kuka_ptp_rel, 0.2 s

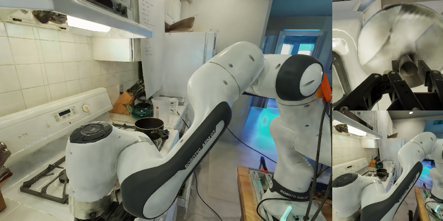R joints 34 34 5 -95 -11 134 48, 568 428 45, 14 0 -99, 3 100 0, 30. Camera 322 636 520, 28 -90 -33, -95 -31 4

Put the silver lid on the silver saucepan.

PTP_REL {A1 0.05, A2 -0.02, A3 -0.02, A4 -0.12, A5 -0.15, A6 0.14, A7 0.11}
GRIP(0.1)
